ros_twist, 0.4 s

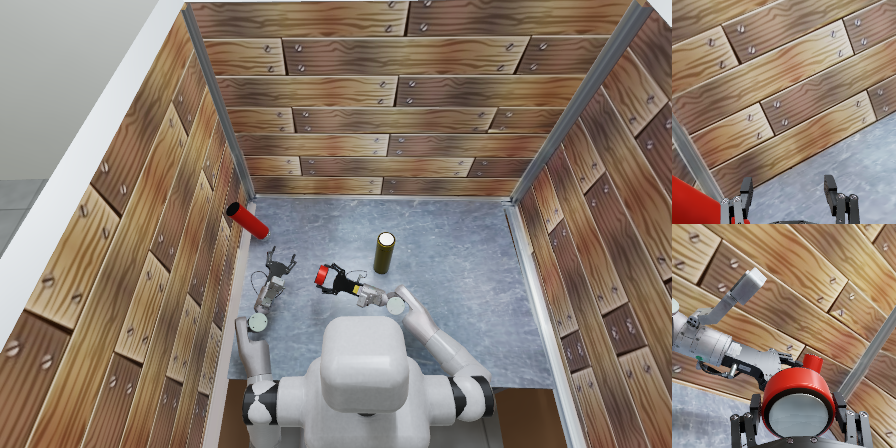R 408 96 218, 32 92 21, 75 -38 54, 68. L 513 244 194, 94 -31 12, -24 -89 -39, 69. Camera -104 47 1302, 56 0 -83, -3 -100 -2

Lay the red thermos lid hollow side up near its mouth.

right_twist: {linear: {x: 0.006, y: 0.019, z: 0.031}, angular: {x: -0.04, y: -0.26, z: 0.18}}
right_gripper: {position: 0.042}
left_twist: {linear: {x: -0.124, y: -0.086, z: 0.030}, angular: {x: -1.38, y: 0.36, z: -1.06}}
left_gripper: {position: 0.070}
